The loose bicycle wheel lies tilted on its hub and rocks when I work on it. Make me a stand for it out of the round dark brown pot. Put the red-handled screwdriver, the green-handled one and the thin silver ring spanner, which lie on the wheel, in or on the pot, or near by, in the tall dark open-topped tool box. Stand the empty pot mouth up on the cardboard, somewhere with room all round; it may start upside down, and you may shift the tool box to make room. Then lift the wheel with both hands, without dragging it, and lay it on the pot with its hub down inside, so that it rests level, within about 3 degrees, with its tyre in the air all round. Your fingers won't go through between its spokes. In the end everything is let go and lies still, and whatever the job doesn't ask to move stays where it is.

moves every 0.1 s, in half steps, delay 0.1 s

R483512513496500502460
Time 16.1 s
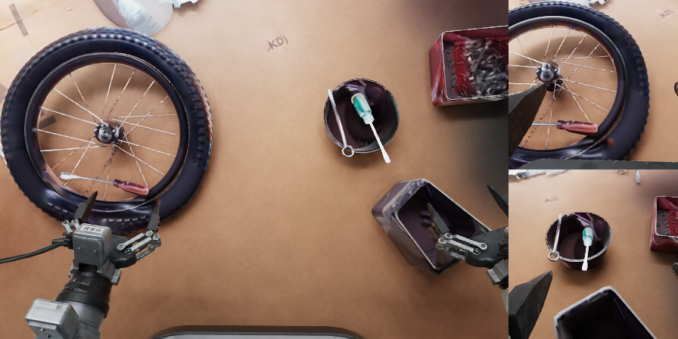C585 R579654256478558579596496529102e605565119 L443654255509558581599503487102e423580109

R469526526490500501460
R454532540488498503460
R450534543488498505460
R452534543488500505461
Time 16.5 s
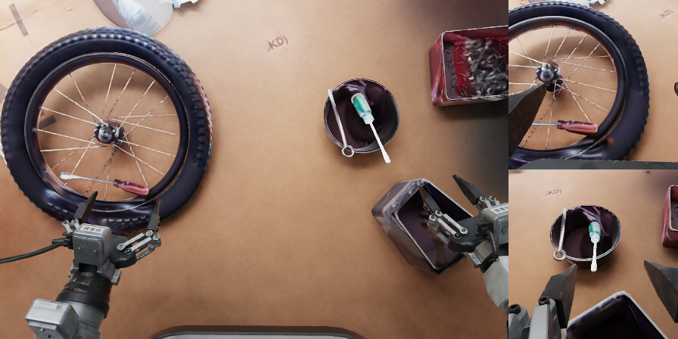C585 R573659261477563574595499530056e605572125 L443654255509558581599503487102e423580109

R452534543486500503473
R450534543486498503488
R449534545486498505500
R470522528492500504500
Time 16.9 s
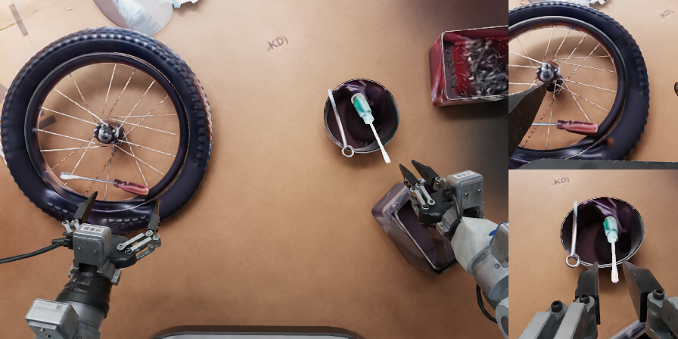C585 R563667269475570567595505530023e604583135 L443654255509558581599503487102e423580109

R468522528492500502500
R460536532488500501500e503532562
R447536545488500505500e502538578
R471524526492498502500
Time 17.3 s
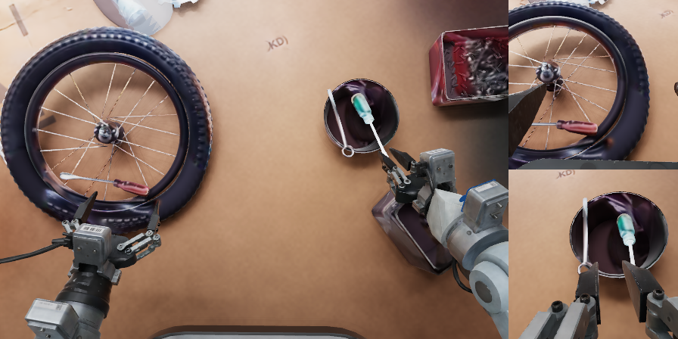C585 R556672276474574562595509529023e603590145 L443654255509558581599503487102e423580109

R475520523492498502500
R473526523490500501500
R468522530492500504500e505514558
R473520523492500502500e517502555
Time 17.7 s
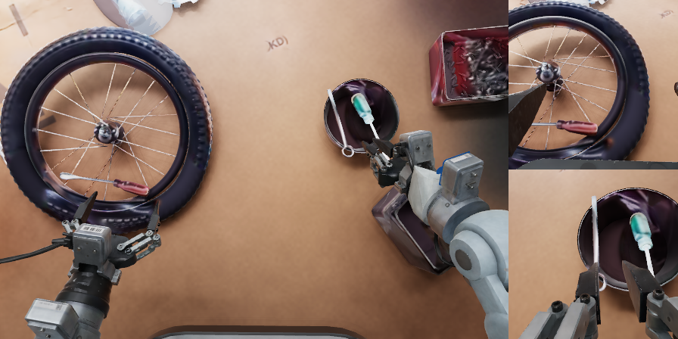C585 R550677281472577557595513529023e602595155 L443654255509558581599503487102e423580109

R485516519494498500500
R487510509
R492510508
R488510505496500500500e522490533
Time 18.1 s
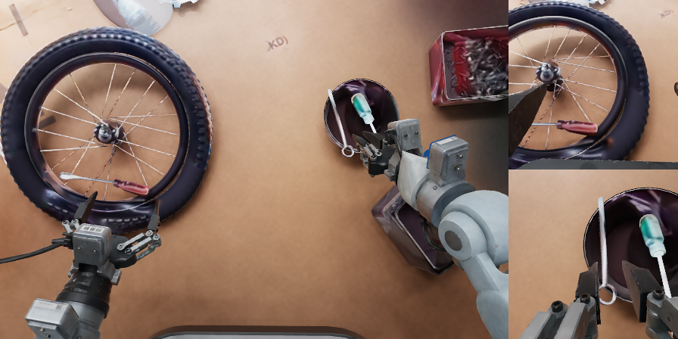C585 R547680284471579554595514529023e604596162 L443654255509558581599503487102e423580109

R488508507e528484542
R493506512498498498500
R490510507496500502500
R490510507e512492531
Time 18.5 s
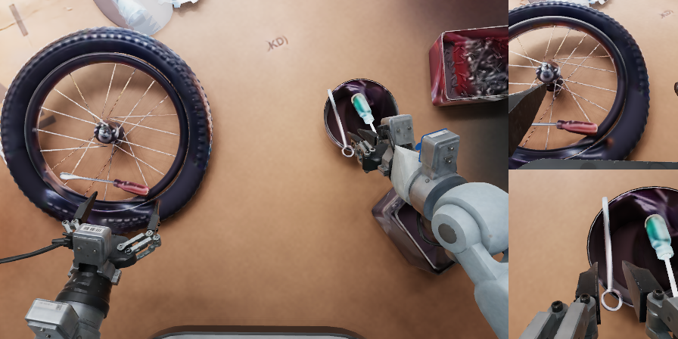C585 R545681285471580552595515529023e607594168 L443654255509558581599503487102e423580109

R494506506e524484531
hold
hold
hold
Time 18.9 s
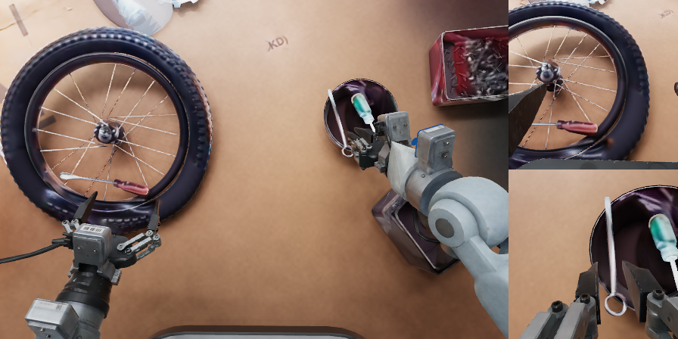C585 R543682286471581552595516528023e609593172 L443654255509558581599503487102e423580109

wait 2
R496520508
R493542516
R491556518e488512537
R493558520e490510542
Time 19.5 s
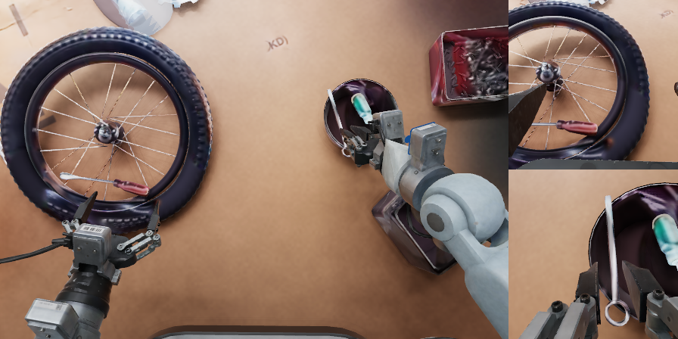C585 R542687288471580552595517528023e607595174 L443654255509558581599503487102e423580109

R495550516
R493540510
R498522504498500500477
R500508502498500500477e501498510
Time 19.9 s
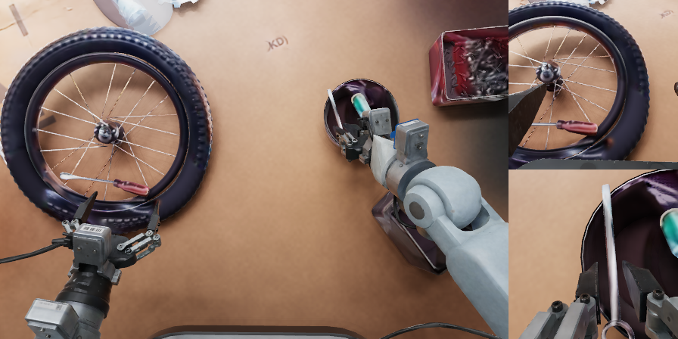C585 R541696291471581552595516528019e604597180 L443654255509558581599503487102e423580109

R500500500500500500486
R500500500500500498494
R500500498500500500494
R496500498500500500494
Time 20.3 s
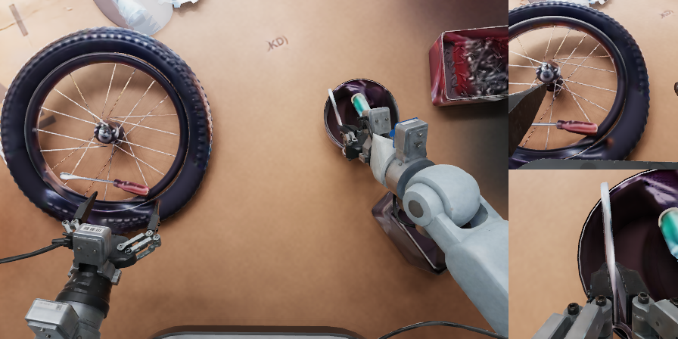C585 R541696291471581551595516528008e605597181 L443654255509558581599503487102e423580109

R500494500
R500486500
R500462500
R502440502e534472506
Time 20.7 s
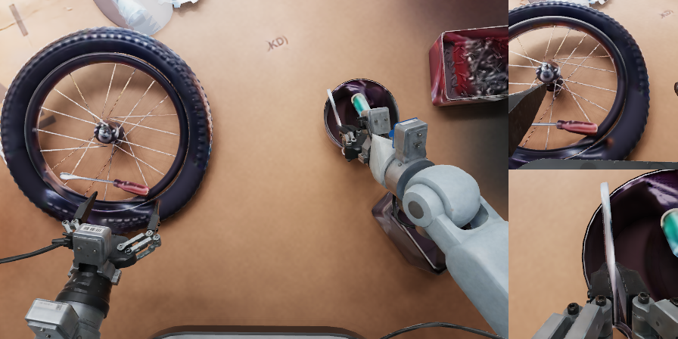C585 R541694291471581551595516528008e606596181 L443654255509558581599503487102e423580109

R500412504e546460506
R496398504
R490432503
R494472506
